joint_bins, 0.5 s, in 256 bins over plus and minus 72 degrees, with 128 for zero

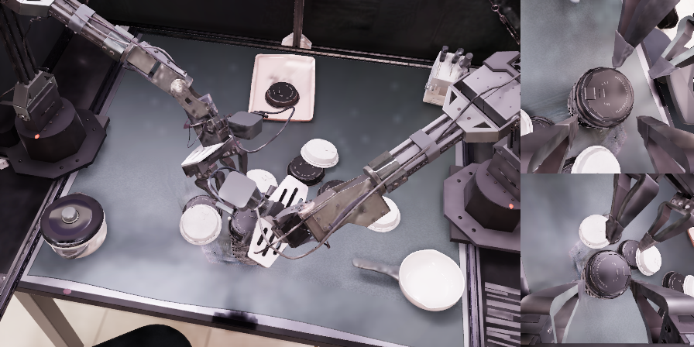R joints 39 24 -3 -43 69 67, -194 -17 136, 41 48 -77, 91 -29 30, 54. L joints -9 4 28 -40 29 29, -140 34 131, -42 -48 -77, -90 28 32, 53. Camera -718 -121 982, 59 11 -80, 18 -98 0

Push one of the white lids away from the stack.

125 105 166 129 119 151 255 132 116 145 128 132 146 151
